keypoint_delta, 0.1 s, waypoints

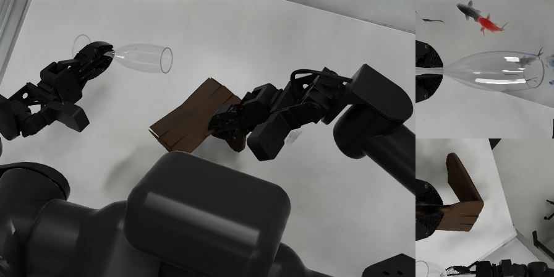R 18 1021 205, -68 73 -8, -57 -46 68, 9. L -224 1121 399, 64 31 70, 17 83 -53, 8. Camera 1301, 0 98 18, 100 0 0

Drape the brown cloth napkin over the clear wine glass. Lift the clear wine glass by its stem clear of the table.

R524451561491489495497492472 L495515498505422522508430498
